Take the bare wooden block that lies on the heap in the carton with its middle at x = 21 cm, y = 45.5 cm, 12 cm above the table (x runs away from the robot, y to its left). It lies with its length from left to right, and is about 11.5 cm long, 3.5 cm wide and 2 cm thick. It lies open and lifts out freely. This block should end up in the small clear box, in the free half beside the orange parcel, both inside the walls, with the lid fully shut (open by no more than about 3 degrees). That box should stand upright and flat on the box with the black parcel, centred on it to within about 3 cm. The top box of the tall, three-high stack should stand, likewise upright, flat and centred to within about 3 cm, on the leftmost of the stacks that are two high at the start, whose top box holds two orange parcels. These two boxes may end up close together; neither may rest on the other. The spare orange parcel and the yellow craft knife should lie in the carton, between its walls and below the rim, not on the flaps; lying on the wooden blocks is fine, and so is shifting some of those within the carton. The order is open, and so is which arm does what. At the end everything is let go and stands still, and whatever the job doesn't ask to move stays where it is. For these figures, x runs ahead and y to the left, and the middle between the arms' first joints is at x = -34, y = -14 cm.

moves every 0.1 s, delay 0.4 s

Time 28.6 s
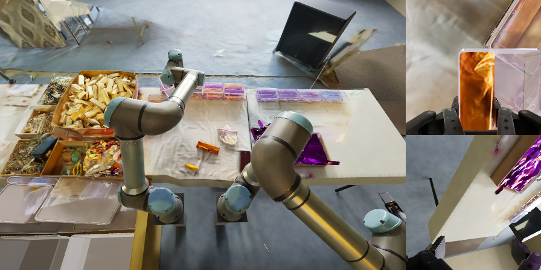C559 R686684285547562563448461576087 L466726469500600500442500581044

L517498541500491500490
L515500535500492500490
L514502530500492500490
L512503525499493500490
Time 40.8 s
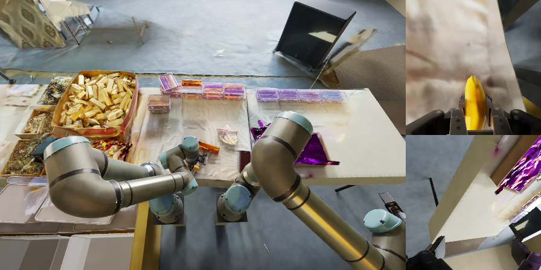C559 R686684285547562563448461576087 L486759348499600500471500404028

L501487501
L501491500
L500496500
hold
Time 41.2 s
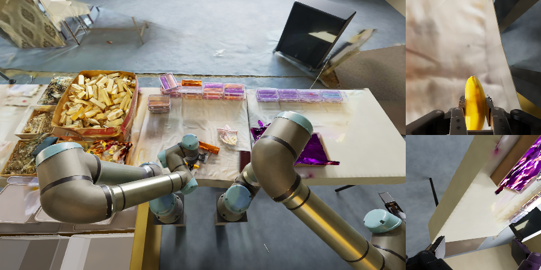C559 R686684285547562563448461576087 L486754348499600500471500404028

hold
hold
L501498503
L503493509
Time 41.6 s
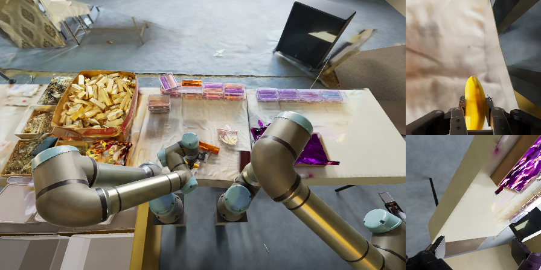C559 R686684285547562563448461576087 L486752348500600500471500404028

L505485519500498500490
L505477531500497500490
L505471543500496500490
L502466554500496500490
L497463565500495500490
L488460576500494500490
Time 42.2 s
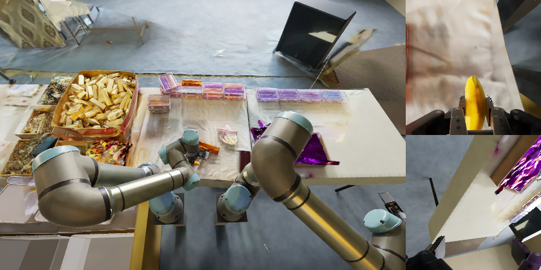C559 R686684285547562563448461576087 L487746356500600500473500404028

L477460585500493500490
L464461591500493500490
L448464595499493500490
L432467597499493500490
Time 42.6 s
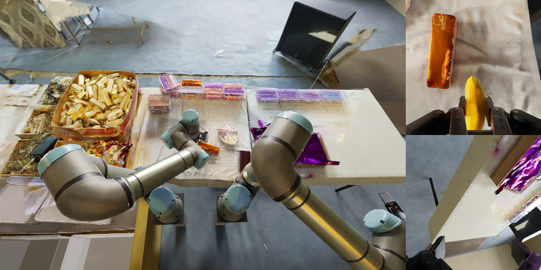C559 R686684285547562563448461576087 L486734376500600500478500402028

L415471593500493500490
L401475586500492500490
L387480576500493500490
L378484565500493500490
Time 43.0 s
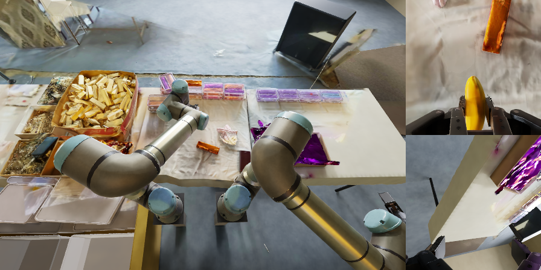C559 R686684285547562563448461576087 L467720409500600500487500401028

L373489550500494500490
L374493536500493500490
L378497522499494500490
L387499511500495500490
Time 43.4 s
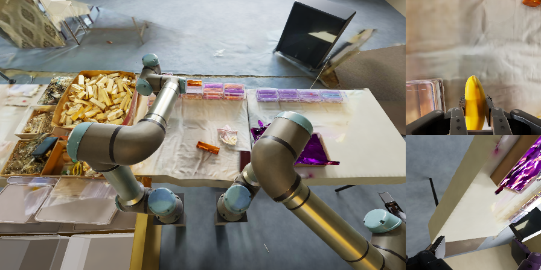C559 R686684285547562563448461576087 L421711439500600500497500400028

L400501502500496500490
L417502497500496500490
L438503495500497499490
L463502496
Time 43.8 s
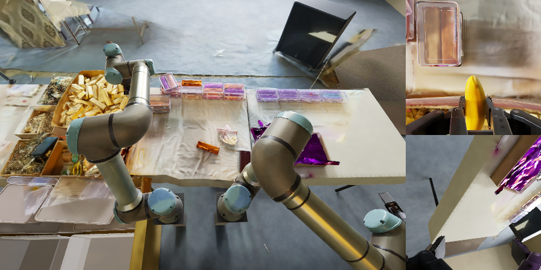C559 R686684285547562563448461576087 L382710445500600500504500400028

L484502498
L497501500
hold
hold
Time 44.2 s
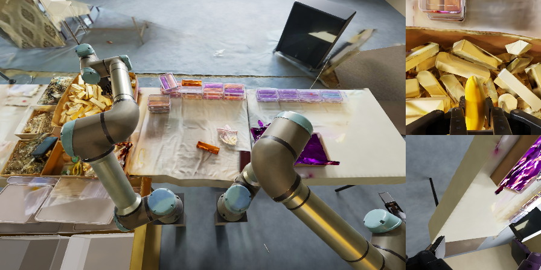C559 R686684285547562563448461576087 L358710443500600500508500400028

hold
L500506500
L500511500
L500515500
L500515500
L500515500
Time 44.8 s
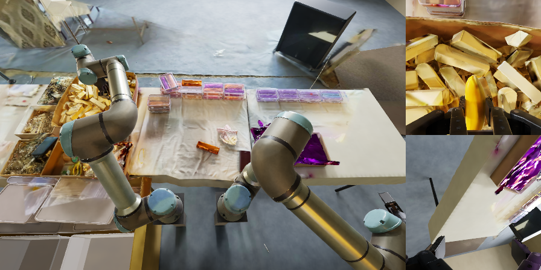C559 R686684285547562563448461576087 L357711443500600500508500400028

L500515500
L500514500
L500512500
L500510500
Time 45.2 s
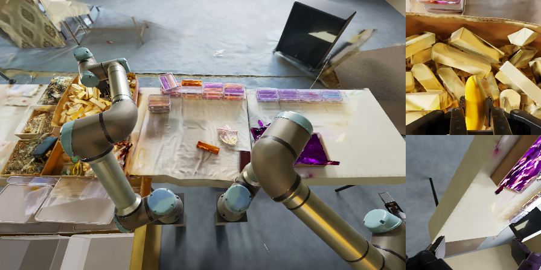C559 R686684285547562563448461576087 L357716443500600500508500400028

L500509500
L500509500
L500509500
L500506500
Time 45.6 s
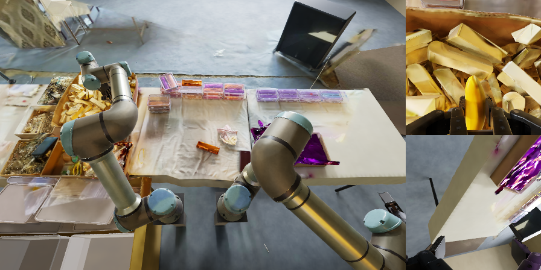C559 R686684285547562563448461576087 L357720443500600500508500400028

L500503500
L500500500499500500514
L500500500499500500514
L500499500500500501514
